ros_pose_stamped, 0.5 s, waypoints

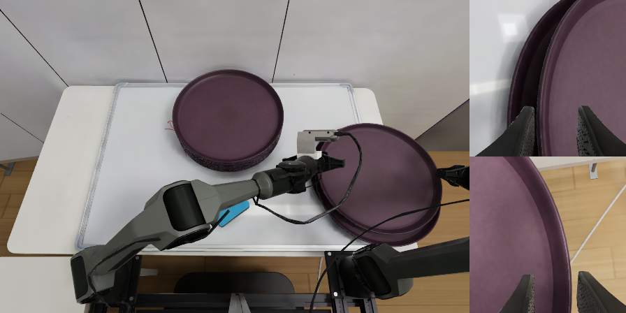R 242 -597 104, 50 8 -86, -8 -99 -13, 26. L 305 -256 86, 50 -55 -67, -26 -83 49, 24. Camera -1 -2 761, 42 -1 -91, -2 -100 0
right_pose: {position: {x: 0.2424, y: -0.5971, z: 0.1043}, orientation: {x: -0.964, y: 0.058, z: -0.254, w: 0.055}}
right_gripper: {position: 0.0255}
left_pose: {position: {x: 0.3055, y: -0.2559, z: 0.0857}, orientation: {x: 0.912, y: -0.051, z: 0.290, w: 0.285}}
left_gripper: {position: 0.0245}

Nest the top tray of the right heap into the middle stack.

right_pose: {position: {x: 0.2488, y: -0.6000, z: 0.0741}, orientation: {x: -0.963, y: 0.062, z: -0.256, w: 0.051}}
right_gripper: {position: 0.0263}
left_pose: {position: {x: 0.3142, y: -0.2658, z: 0.0576}, orientation: {x: 0.911, y: -0.051, z: 0.290, w: 0.287}}
left_gripper: {position: 0.0232}
